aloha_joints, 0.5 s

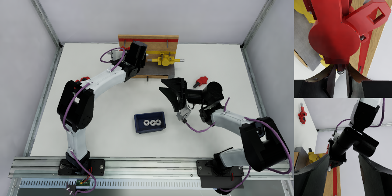R joints 22 78 29 62 -65 -77, 270 -46 257, 5 100 8, 2 -8 100, 55. L joints -33 110 87 -13 -29 -104, 499 42 190, 86 1 -52, 52 -8 85, 17. Camera -174 16 938, 50 0 -87, 1 -100 0
[-0.577, 1.922, 1.522, -0.218, -0.498, -1.820, 0.19, 0.383, 1.370, 0.500, 1.079, -1.129, -1.351, 0.60]

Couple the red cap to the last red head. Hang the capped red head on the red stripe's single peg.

[-0.581, 1.941, 1.353, 0.177, -0.547, -1.711, 0.00, 0.383, 1.370, 0.500, 1.079, -1.129, -1.351, 0.60]
